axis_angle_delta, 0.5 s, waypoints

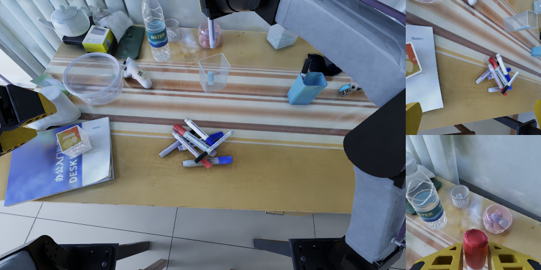R 560 -22 248, 78 35 -52, 41 -91 1, 16. L 247 303 217, 50 -52 -70, 13 -75 65, 93. Camera 56 10 545, 43 -2 -90, -2 -100 1

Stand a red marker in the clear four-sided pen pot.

right position: -3.5 1.3 1.0; rotation: -0.40 -0.90 0.18 2.2; gripper: 0.0
left position: 0.0 0.0 0.0; rotation: -0.39 -0.63 -0.67 0.1
